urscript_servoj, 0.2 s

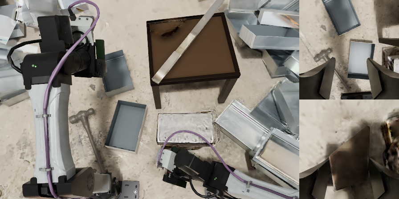R joints 65 54 12 -6 -5 -9, 90 -12 23, 21 64 -74, 96 -26 4, 68. L joints 5 88 110 -72 7 8, 343 231 338, 65 -7 -76, -10 -100 0, 58. Camera -9 -3 884, 40 10 -91, 4 -99 -10
servoj([1.1305, 0.9493, 0.2139, -0.0962, -0.0874, -0.1641]) # right
rq_move(55) # right
servoj([0.0849, 1.5298, 1.9224, -1.2592, 0.1196, 0.1315]) # left
rq_move(84) # left

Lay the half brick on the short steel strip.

servoj([1.1436, 0.9093, 0.2665, -0.2100, -0.1232, -0.1490]) # right
rq_move(175) # right
